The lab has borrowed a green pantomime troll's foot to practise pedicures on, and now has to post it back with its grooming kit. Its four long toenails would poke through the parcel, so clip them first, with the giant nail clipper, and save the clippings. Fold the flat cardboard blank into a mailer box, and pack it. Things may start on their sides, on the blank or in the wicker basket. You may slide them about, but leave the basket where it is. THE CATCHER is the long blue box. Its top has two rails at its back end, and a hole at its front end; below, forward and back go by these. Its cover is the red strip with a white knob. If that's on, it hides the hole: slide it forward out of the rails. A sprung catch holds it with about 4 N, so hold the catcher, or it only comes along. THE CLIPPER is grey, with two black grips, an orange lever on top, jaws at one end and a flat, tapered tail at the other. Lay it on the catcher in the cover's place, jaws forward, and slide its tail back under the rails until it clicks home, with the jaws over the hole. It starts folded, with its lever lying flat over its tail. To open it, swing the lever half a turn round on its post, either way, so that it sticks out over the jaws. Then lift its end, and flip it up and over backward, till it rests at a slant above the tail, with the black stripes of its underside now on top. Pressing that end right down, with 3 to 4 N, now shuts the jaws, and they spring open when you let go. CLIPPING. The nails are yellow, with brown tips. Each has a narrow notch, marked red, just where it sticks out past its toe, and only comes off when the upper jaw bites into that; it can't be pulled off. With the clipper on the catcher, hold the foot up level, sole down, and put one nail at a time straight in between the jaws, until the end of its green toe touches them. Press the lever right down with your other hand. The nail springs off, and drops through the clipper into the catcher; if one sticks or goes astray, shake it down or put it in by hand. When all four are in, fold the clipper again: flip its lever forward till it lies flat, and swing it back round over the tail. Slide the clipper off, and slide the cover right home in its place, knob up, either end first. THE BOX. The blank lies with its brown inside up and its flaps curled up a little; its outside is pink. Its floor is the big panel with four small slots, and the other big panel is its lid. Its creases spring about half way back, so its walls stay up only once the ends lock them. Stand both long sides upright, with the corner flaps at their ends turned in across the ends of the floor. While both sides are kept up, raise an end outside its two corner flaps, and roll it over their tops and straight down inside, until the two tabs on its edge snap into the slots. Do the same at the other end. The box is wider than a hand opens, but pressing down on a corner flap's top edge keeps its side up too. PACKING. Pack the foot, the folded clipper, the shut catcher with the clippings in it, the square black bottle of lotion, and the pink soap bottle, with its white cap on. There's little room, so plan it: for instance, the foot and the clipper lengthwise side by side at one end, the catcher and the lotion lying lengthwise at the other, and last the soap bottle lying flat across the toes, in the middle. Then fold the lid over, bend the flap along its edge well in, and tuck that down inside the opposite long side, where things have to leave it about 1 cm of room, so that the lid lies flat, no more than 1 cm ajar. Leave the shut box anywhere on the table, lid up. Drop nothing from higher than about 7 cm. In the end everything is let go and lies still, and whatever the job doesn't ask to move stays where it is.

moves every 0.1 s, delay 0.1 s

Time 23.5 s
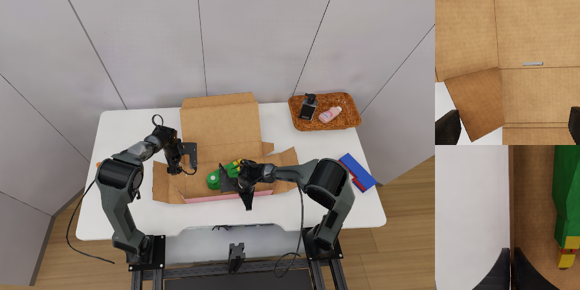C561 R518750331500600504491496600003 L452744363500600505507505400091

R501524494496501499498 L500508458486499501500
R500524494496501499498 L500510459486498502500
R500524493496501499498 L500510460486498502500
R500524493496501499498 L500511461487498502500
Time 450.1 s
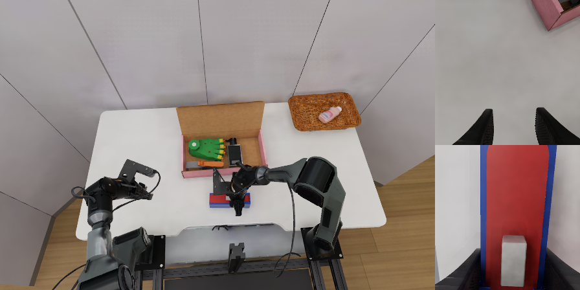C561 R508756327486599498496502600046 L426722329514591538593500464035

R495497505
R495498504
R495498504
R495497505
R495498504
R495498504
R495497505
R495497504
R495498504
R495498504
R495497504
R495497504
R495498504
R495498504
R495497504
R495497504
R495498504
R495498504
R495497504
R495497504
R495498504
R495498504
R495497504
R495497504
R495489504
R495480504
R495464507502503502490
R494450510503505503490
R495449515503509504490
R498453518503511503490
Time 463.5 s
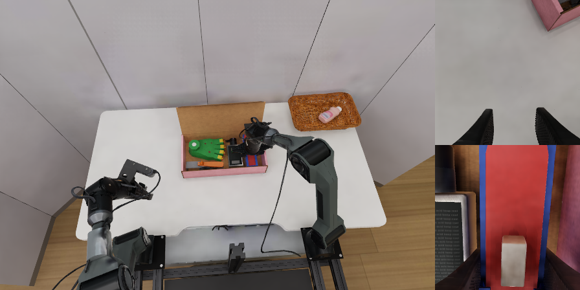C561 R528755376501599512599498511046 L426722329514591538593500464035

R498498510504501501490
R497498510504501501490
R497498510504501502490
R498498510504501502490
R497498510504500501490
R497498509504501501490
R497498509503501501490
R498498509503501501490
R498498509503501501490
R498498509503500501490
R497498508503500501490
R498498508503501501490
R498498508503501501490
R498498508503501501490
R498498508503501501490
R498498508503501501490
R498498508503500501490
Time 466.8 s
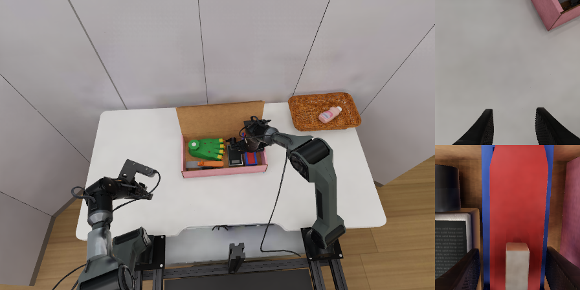C561 R527755380499599516600500510054 L426722329514591538593500464035

R501500497
R501500497
R501491497
R501483496
R502466495
R503453494
R516459495499505499500
R530470496499510499500
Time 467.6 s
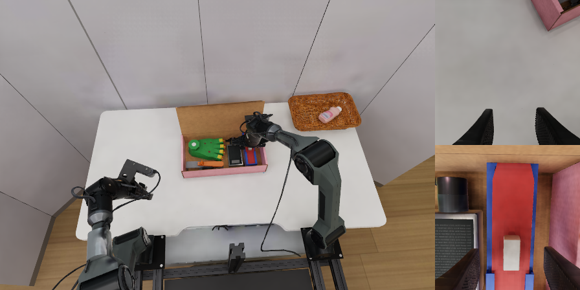C561 R528745382499598519599499510054 L426722329514591538593500464035

R528485496498510499500
R534495496498513498500
R540500496499514497500
R545501497499515497500
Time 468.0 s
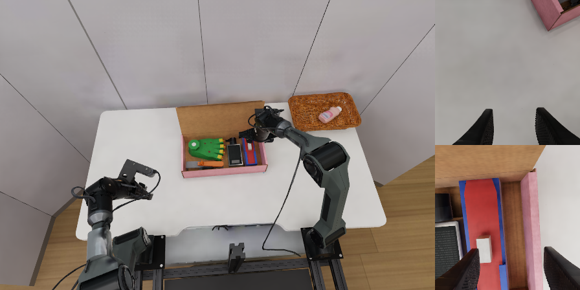C561 R536739384501598520600500499054 L426722329514591538593500464035

R547500499500516497500
R546499501501516498500
R545499502502515498500
R544500503503515498506
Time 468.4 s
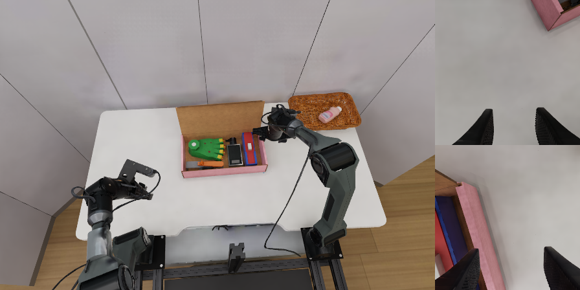C561 R552739385507598521598497481054 L426722329514591538593500464035

R544500504503515498506
R543500504502515499500
R542500507502515499500
R542500510502515499500
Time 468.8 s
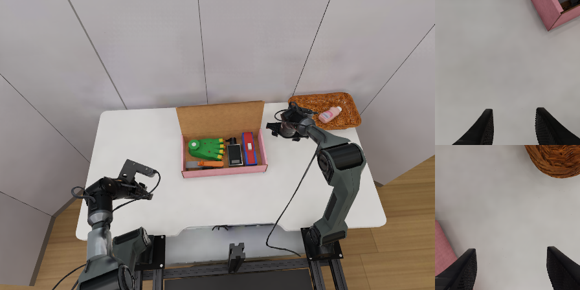C561 R566739389513596523593496464059 L426722329514591538593500464035

R539500513502514498500
R538500518502513498500
R537502520502513498500
R536502520501513499500
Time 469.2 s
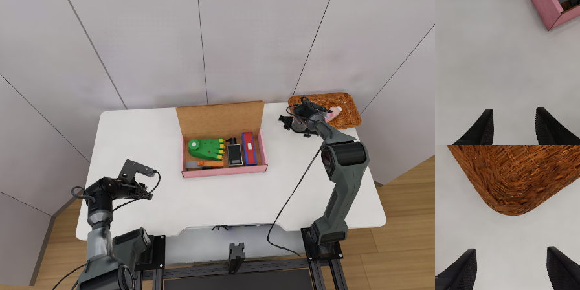C561 R579738395518595525586497450059 L426722329514591538593500464035

R536503520500514499505
R537503519500514499505
R537503518499514498500
R537503517499514498500
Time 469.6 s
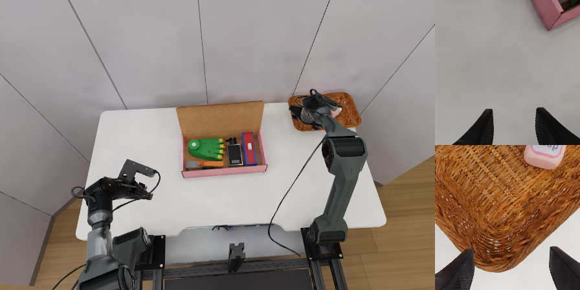C561 R590739405522594527578499438064 L426722329514591538593500464035

R537503517499513498500
R536504516499513499500
R524503509498509499500
R521503507498509500500
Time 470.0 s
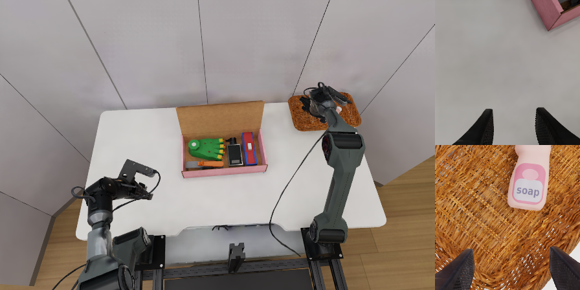C561 R602739414528593526569500427064 L426722329514591538593500464035

R519503506498508500500
R519503506498508500500
R517503504497507500500
R514503502497507500500
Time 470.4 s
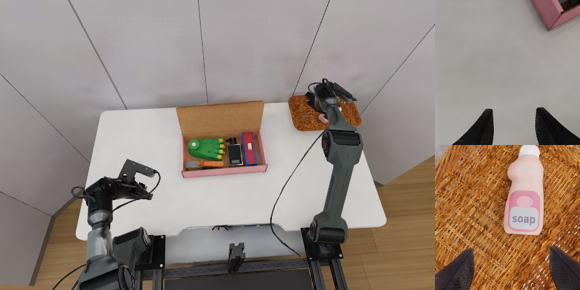C561 R608739419530592525563501422064 L426722329514591538593500464035

R507503498497505500500
R505503497497504501500
R506503497497503501500
R507502498498504500500
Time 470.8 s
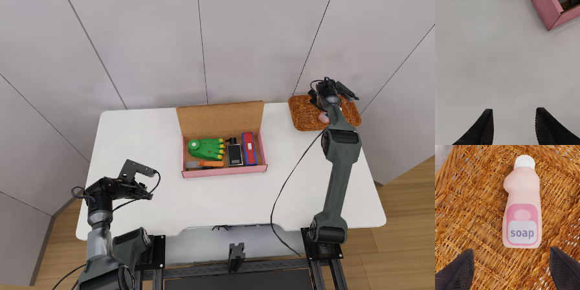C561 R611740421532592524560500420064 L426722329514591538593500464035

R507503498497504500500
R506503499497504501500
R506503498497503501500
R504502495497503501500
